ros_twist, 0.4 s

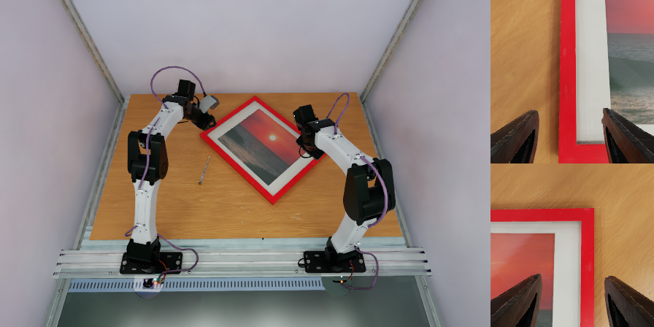R 386 -268 122, 38 -32 -87, -73 -68 -6, 51. L 554 139 79, 38 -44 -81, -72 -69 4, 51. Camera -174 2 948, 51 -1 -86, -1 -100 1

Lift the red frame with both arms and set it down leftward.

right_twist: {linear: {x: 0.000, y: -0.001, z: 0.000}, angular: {x: 0.00, y: 0.00, z: 0.01}}
right_gripper: {position: 0.051}
left_twist: {linear: {x: 0.001, y: 0.000, z: -0.001}, angular: {x: 0.01, y: 0.00, z: 0.00}}
left_gripper: {position: 0.051}
